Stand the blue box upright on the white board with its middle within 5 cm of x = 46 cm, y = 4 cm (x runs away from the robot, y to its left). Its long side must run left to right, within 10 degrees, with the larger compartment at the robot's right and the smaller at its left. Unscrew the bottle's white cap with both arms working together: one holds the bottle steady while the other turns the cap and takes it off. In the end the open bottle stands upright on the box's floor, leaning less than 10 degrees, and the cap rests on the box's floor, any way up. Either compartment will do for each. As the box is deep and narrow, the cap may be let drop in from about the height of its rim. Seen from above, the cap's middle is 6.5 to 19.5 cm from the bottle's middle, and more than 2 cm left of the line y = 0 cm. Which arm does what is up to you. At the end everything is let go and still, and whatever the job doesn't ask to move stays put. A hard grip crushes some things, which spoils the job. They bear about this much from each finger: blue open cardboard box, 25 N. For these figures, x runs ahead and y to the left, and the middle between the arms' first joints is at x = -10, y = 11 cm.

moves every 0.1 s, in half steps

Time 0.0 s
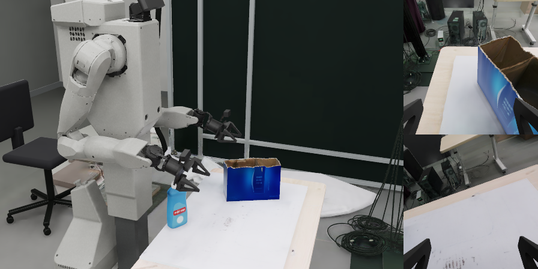C520 R502684620588535469458532415089e363674696 L542683737588536469467500406089e391673786

L501500496501508502500
R501500504 L501502496502514506500
R501500504 L505500490506526511500
L509498488508534512500
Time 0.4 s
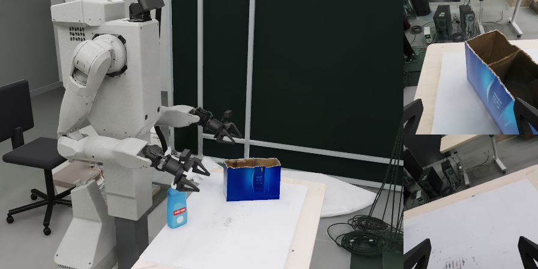C520 R502684620588535469458532415089e363674696 L541684733581541457454498411089e396674792

L511494490510538509494
L512496492510538509494
L509500490512538511494
L512500492512536509500
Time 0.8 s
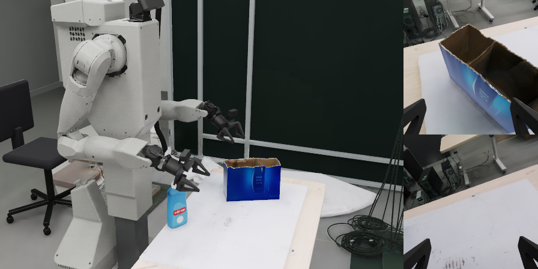C520 R502684620588535469458532415089e363674696 L543683730564548440432499427082e411673808

L513498489513536508495
L510500486513536508500
L510500486513538508495
L514498491513538506500e609460574
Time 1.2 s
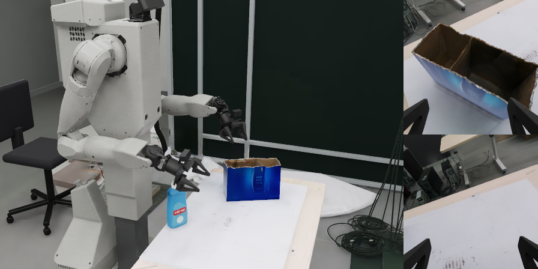C520 R502684620588535469458532415089e363674696 L543682725543556429415499448077e429669821

L516498492515536505500e613454568
L516498492517538505500e614450559
L517494490518538502495
L523492492517536500495
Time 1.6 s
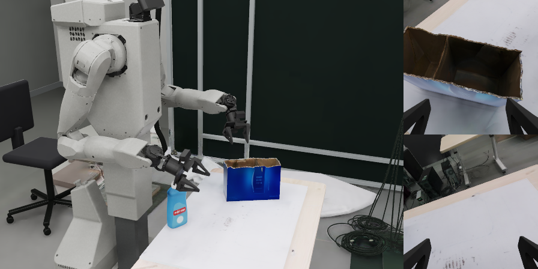C520 R502684620588535469458532415089e363674696 L543683721519564426404499474073e450660831

L522490490515536501494
L520494491517536500500
L524492489518536498495e602452506
L522490486518538498500e601454496
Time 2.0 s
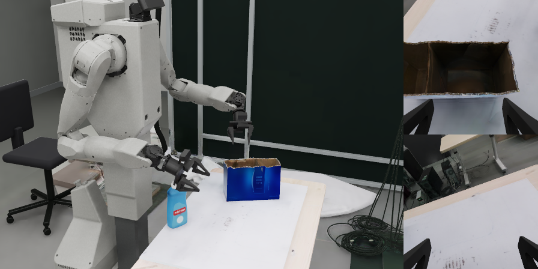C520 R502684620588535469458532415089e363674696 L543683717501572430400499498067e467653833

L524490483520540495495e601458485
L525490481521542494500e601462475
L526490478523546494495e598466465
L527490475523548494500e595468458
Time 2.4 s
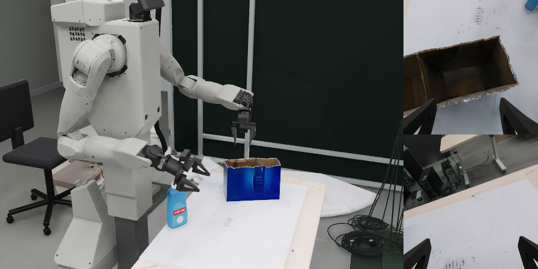C520 R502684620588535469458532415089e363674696 L544683714487578439402500520061e481648829

L527490475523544492495e593470452
L524490479518536491500e576474458
L525490476520538491500e576476452
L526490472521538488500e574476446
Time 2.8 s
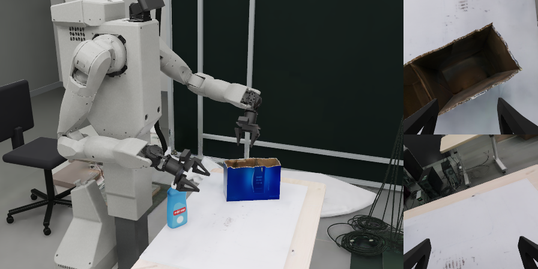C520 R502684620588535469458532415089e363674696 L547684712479586454409500541057e493644823

L523490464521538486500e572478440
L523488462520538484494e570474439
L524488460520538484494e568472440
L526490459519536483493e564470441
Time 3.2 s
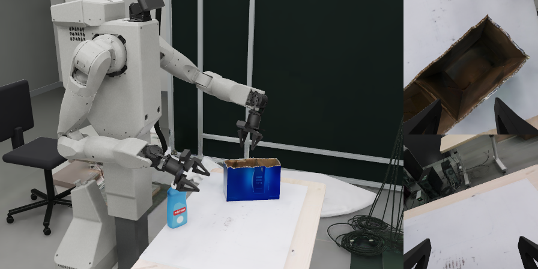C520 R502684620588535469458532415089e363674696 L549684707477593472422499563051e504640813

L526490459519534481500
L523490458518532479495
L521492457516530479500
L511494471509518488500e536466475
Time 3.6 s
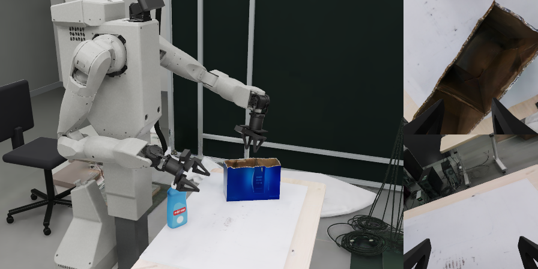C520 R502684620588535469458532415089e363674696 L552684699485598489438499579046e513636803

L508496476505516490500e534462482
L516492479506516487500
L526490482507516485500
L512494485504508492500
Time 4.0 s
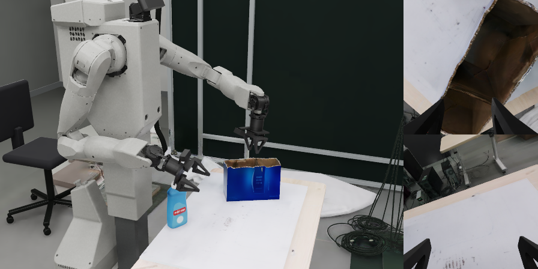C520 R502684620588535469458532415089e363674696 L555683697492600495447500585046e518631800

L500500483502508495493e521472488
L500506487504510494493e522468490
L510498486505512490500
L520484480502512487500
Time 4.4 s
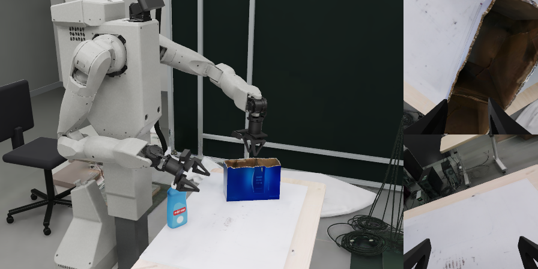C520 R502684620588535469458532415089e363674696 L555685695496600499454499589039e521627797

L512492479502512489500
L499502485501542496500e518470491
L496504495500572500500e519462500
L504494501500548500500
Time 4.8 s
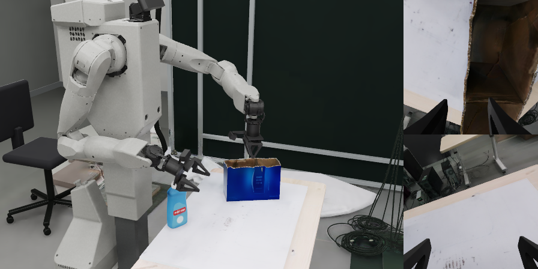C520 R502684620588535469458532415089e363674696 L553686692498600501486498599039e524623795

L517482494497510497500
L509492497
hold
L500504500
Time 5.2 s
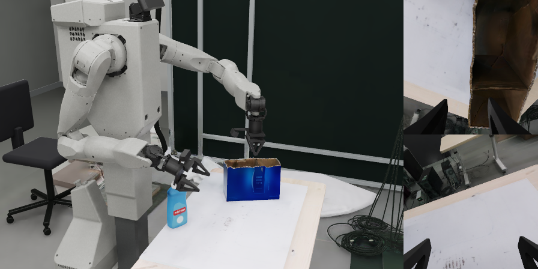C520 R502684620588535469458532415089e363674696 L555683691500600500488500599039e525621795

L498504501
hold
hold
hold
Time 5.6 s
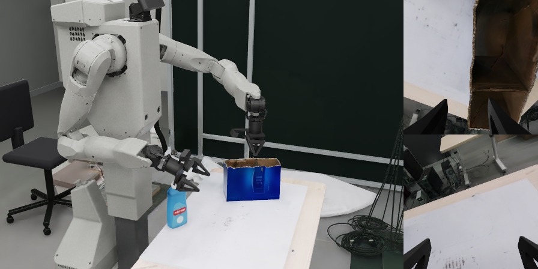C520 R502684620588535469458532415089e363674696 L555684691500600500488500599039e524622795

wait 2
L498518501501504496500
L494536502502506493500
L487562505502510493495
L484570503502510493495
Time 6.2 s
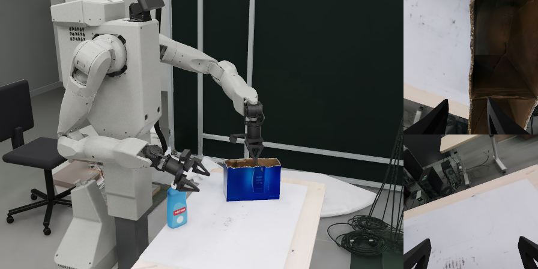C520 R502684620588535469458532415089e363674696 L555691692505600500492501600036e523624795

L486564503502508495493
L492538501501504497495
L497528499500502500492
L501524496500502500495
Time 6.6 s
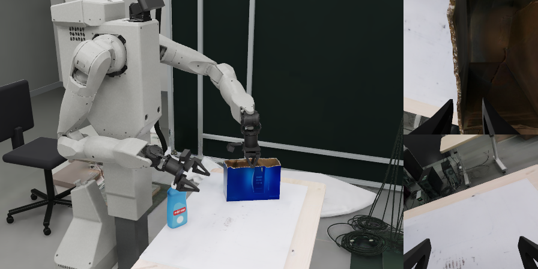C520 R502684620588535469458532415089e363674696 L554700694507600501493500600027e521627796

L501526496
L496524495
L493522498
L495514498
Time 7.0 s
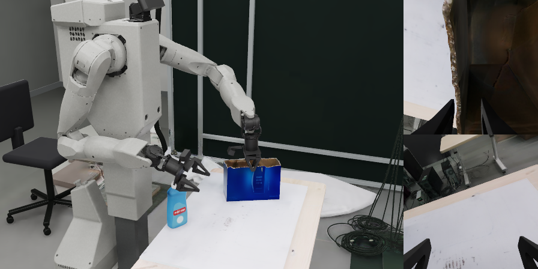C520 R502684620588535469458532415089e363674696 L554704693507600501494499600026e521628795

L499510496
L501512496
L497516497
L495516498
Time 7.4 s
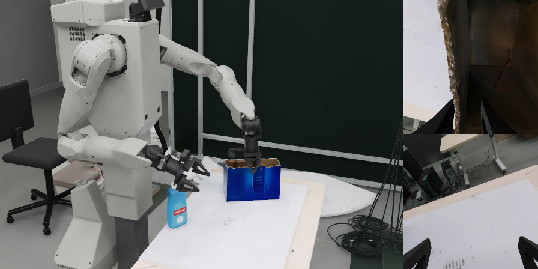C520 R502684620588535469458532415089e363674696 L555706693507600501493500600026e521629795

L495510498500502500495
L498504494500502500495
L499500496500500500490
L499500496500500500490
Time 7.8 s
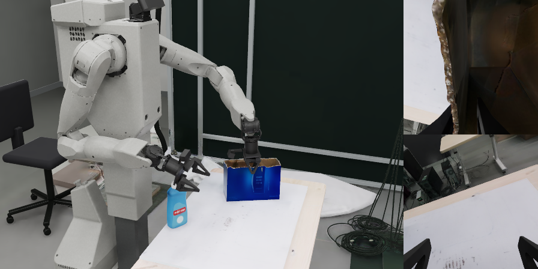C520 R502684620588535469458532415089e363674696 L554707693507600501494500600016e520629794

L497500497500502500491
L499500496500502500493
L499500498500500500494
hold
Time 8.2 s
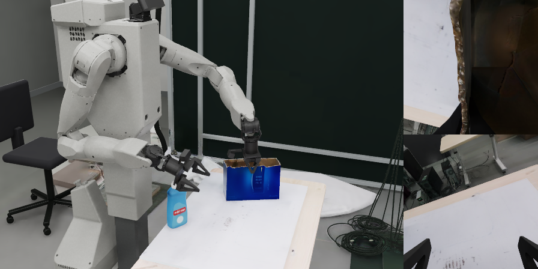C520 R502684620588535469458532415089e363674695 L554707693507600501494500600004e520629794

hold
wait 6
R496492499498496501500 L500488500
R491482499496494501500 L500476500
R471482497489482500500e427494415 L500464487500490500500
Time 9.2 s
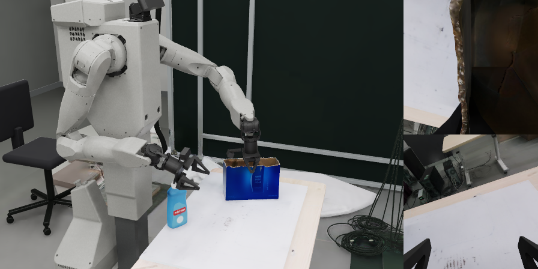C520 R502681620589534471460531414089e360674692 L553706693506600501493499600004e521629793

R449490495485472501500e396482386 L500454470499480498500
R432500494479462501500e375470370 L504464452499468498500
R423504491477458502500e375456375 L499480437497464499500
R421502494477456500500e384448382 L494494434498464501500
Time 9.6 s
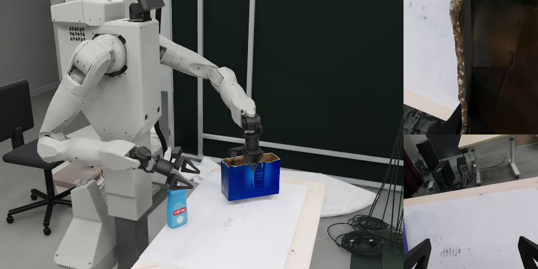C520 R493681619594531485477523405089e345670677 L554700685508600503470500596004e522630787

R422504496477454500500e393444391 L493498439498464501500
R425510497478456499500e408442403 L494500443498462501500
R431514497480460499500e424446419 L494498443500462500500
R438524499486464496500 L494498441501462502500
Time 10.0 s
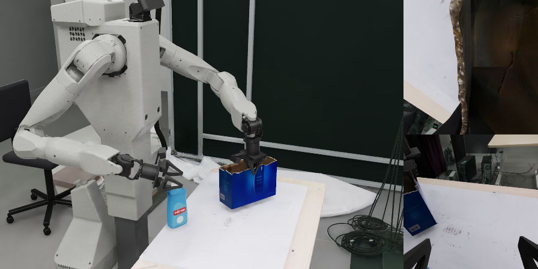C520 R480681619596528509506510401089e330660660 L554701674507600505446500584004e522633776

R445524501488466496500 L492496437499462503500
R448530502490466495500 L493496439498462501500e504498439
R449532499490464495500e482478462 L494498441498462501500e504494439
R451540500494466494500e494490470 L498494441500462500500
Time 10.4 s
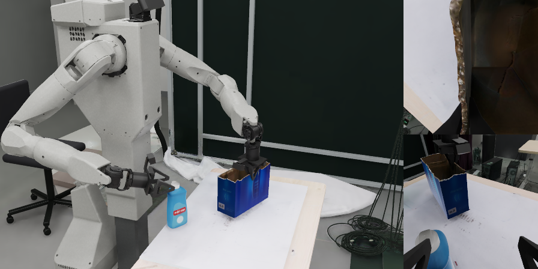C520 R470686620592524531532502405089e324654650 L552702664504600507424499565004e521634764

R456544501495468493500 L503490437499462498500
R460554508498466494500 L499494437497462499500
R467556508499466496500e517506464 L496500442498464501500
R480540503499478498500e519514487 L495502462498478501500
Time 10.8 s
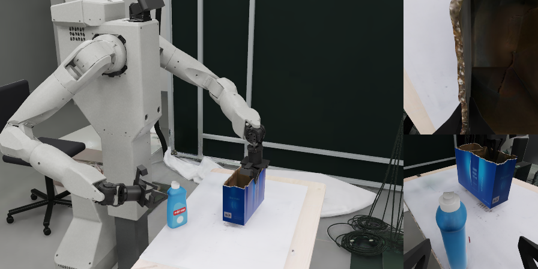C520 R462696622583522552553500415089e325654644 L553701653504600506410500544004e519635753

R491528499501486497500 L495514480500490500500
R489526506502484495500 L496518489500494500500
R486532507504484499500 L502520493500494500500
R490526501502488499500e517512494 L502516493
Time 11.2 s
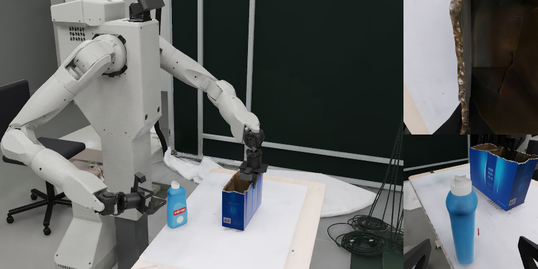C520 R459701623577520560561500421089e328656642 L552705651503600507409500541004e517637749

R494518500499490498500e517514500 L502512495500496500500
R500508500 L501506496
R498510501499496498500 L500502494
R495512504501494497500 L501502496
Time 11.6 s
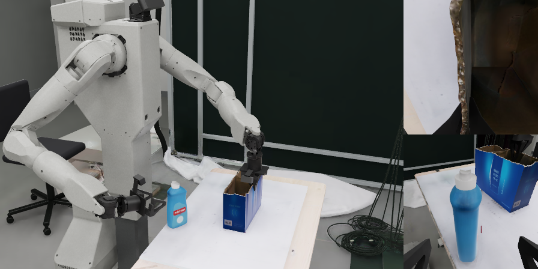C520 R458703624575519564565499424089e330657642 L552707651503600507408500539004e517638749

R495516504502492499500 L501504497
R495514504502492499500 L501506497
R497508499e511510500 L502506499
R501504496e508508504 L499504498e491512499
